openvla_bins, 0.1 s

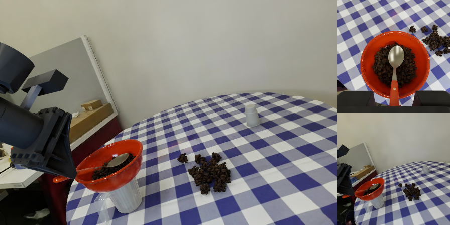R -190 115 374, 48 48 73, 86 -10 -50, 15. Camera 339, -30 -90 -31

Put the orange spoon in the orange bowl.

128 129 129 128 128 128 0
